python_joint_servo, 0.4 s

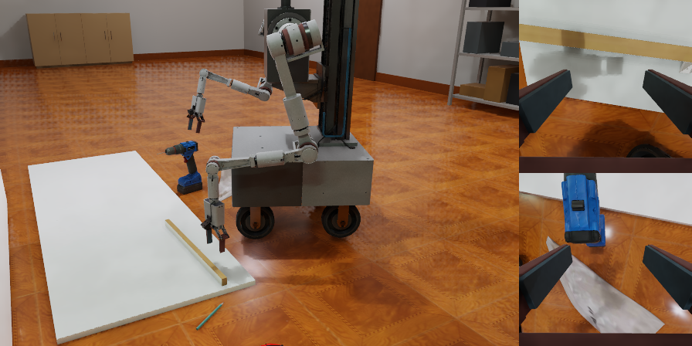R joints 110 -58 -88 -89 41 98 -36, 503 -466 319, 21 16 -97, 59 -81 -1, 78. L joints -72 -91 94 -101 2 83 -40, 342 427 101, -1 -1 -100, 59 -80 0, 77. Torso joints 129. Base. Camera 234 1961 960, -4 -94 -34, -100 4 0
right.servo_j([1.922, -1.014, -1.533, -1.548, 0.710, 1.718, -0.633])
right.gripper.move(0.078)
left.servo_j([-1.256, -1.594, 1.633, -1.755, 0.033, 1.446, -0.693])
left.gripper.move(0.077)
torso.move(0.129)
base.move(0.000, 0.000, 0.000)

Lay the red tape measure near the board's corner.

left.gripper.move(0.078)
base.move(-0.008, 0.018, 0.027)
